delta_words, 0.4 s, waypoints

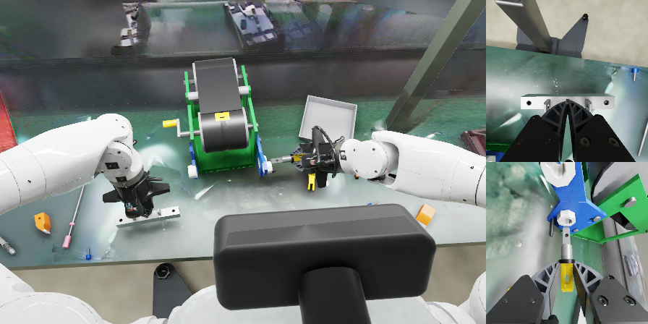R 147 787 470, -57 71 41, -12 -57 81, 16. L -243 798 315, 3 99 -16, -98 0 -20, 6. Camera 872, 0 87 50, 100 0 0

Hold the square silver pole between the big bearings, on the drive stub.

R close 16 L right 9 down 1 away 7 tipaway 1 tipleft 1 close 6
